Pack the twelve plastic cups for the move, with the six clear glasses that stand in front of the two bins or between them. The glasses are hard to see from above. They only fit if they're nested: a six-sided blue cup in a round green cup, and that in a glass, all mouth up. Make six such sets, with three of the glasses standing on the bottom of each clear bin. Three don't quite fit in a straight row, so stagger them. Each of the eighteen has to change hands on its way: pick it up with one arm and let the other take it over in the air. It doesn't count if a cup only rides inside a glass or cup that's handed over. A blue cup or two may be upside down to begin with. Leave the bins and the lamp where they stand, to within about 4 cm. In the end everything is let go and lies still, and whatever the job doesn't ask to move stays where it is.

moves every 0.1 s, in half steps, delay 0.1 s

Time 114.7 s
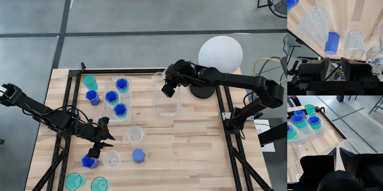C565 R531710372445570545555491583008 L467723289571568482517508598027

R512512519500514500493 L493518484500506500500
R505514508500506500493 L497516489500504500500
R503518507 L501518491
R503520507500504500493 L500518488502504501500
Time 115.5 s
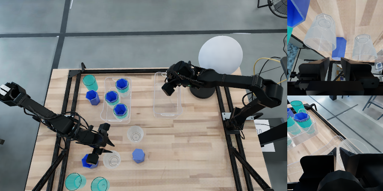C565 R534716376448570550562491578008 L467728284571567478523508597027

R501512503500504500493 L499512495
R502510504 L499512495501502503500
R501508503 L499508497
R500502500 L500504500
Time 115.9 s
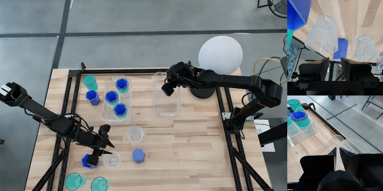C565 R534718376449570550563491577008 L467730284571567477524508597027

hold
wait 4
R501518503 L503512499
R500534500 L508520498
R498554499 L512528496
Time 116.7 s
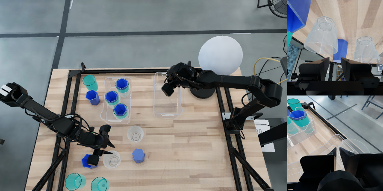C565 R534721376449570551564491577008 L467732283570567477523508597027

R497564501 L514532497
R497570501 L512530496
R500570500 L512526496
R498550499 L508520498501500498492
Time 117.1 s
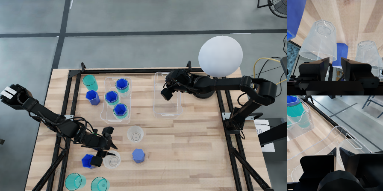C565 R534734376449570551564491577008 L470738283570567477523508597027

R500532500 L505514499501500498492
R497512501500500500514 L502506501500500500477
R500506500498500499514 L502500501500500500481
R500500500500500500512 L500500500500500500492
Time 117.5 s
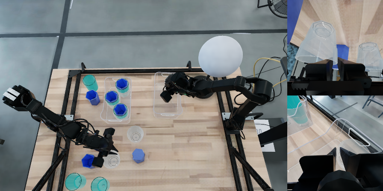C565 R534738376449570551564491577019 L471739282571567477524508597009

L499502502502500501492
L500502500500500500492
hold
hold
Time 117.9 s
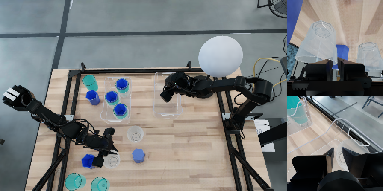C565 R534738376449570551564491577021 L471739282571567477524508597009

R506482494 L499486502
R512460488 L500470500
R505442468498488499500 L502442501
R497436451499476497500 L505424503
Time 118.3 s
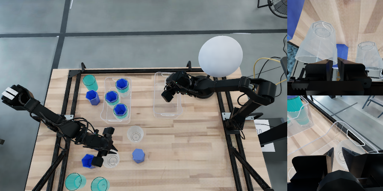C565 R535731374449570550563490577021 L470735283570568478524508597009

R489442442500468496500 L512418514501494498492
R484448441501466494500 L519418523500490500492
R483454443499466495507 L528426536498484499492
R483456443499466495507 L531436545499480497492
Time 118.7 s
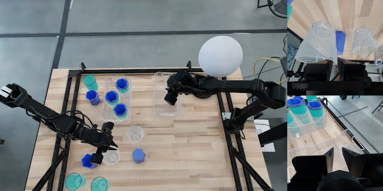C565 R532720362441572536542489590024 L473720287571568482518507598009

R490474466499480497500 L520464529499488497492
R497492489500494500500 L508484510
L501496498
L501496498
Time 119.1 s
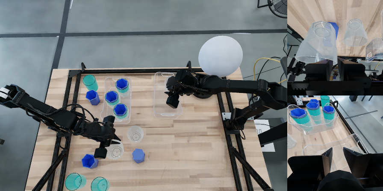C565 R531717358439573531534489593027 L476716291572568486512507599009

L503496499
L503496499
hold
hold
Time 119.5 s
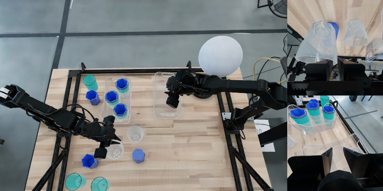C565 R531717358439573530534489593027 L476715291572567486512507599009

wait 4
R495492485501490498500 L513496517500492500492
R488482469500480496500 L525492536500486500492
R483474455500472496500 L534490551500478500492
R480472448499468497500 L537490558499476502492
R480474448499468497500 L541490560500476500492
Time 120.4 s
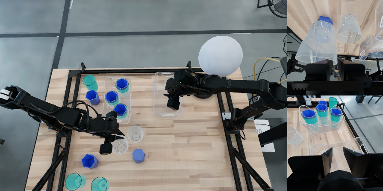C565 R528713350436574520518489598027 L482713299574567495500508600009

R479472445500468496500 L540488562500476500492
R481472446500468496500 L541488560500476500492
R481470446500468496500 L540488562499474502492
R480472448500468496500 L540490562499474502492
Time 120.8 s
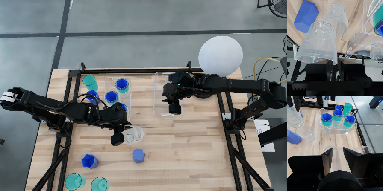C565 R524707340435576506496489599027 L490711311573568507483508598009

R480472448500468496500 L540490562500476500492
R481474446500468496500 L538490561500476500492
R481474446500468496500 L539490559500476500492
R480478448500468496500 L539488559500474500492
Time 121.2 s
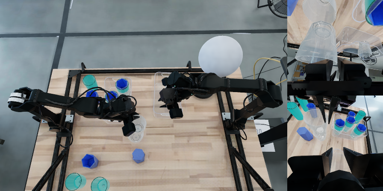C565 R520702329438578492474490596027 L498709323571568520467508594009

R479478445500468496500 L538488561500474500492
R478484444500468496500 L533488553500478500492
R475488445499468497500 L529492545499482502492
R475508461499478497500 L515496525499490502492
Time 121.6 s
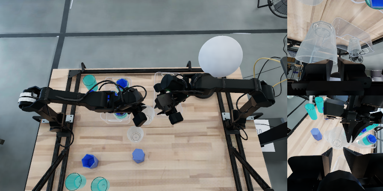C565 R516698319443579478453491588027 L505707334567568531452507588009

R476526474499488497500 L505498508
R477536484
R477534488
R484524492500500500490
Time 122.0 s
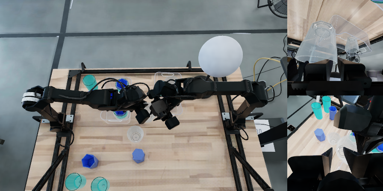C565 R511704315446580475448492585027 L506707335566568531451508587009

R489514498500500500490
R496506500500500500476
R498502499500500500481
R501500498500500500493
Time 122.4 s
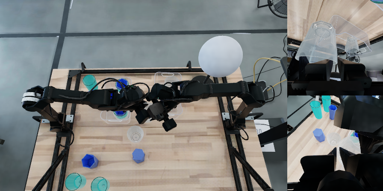C565 R510706314446580474448492585006 L506707335566568531451507587009

R500500500500500500494
R499500502500502500494
R499500502500502500494
L498496499500500500519
L497494498500500500519
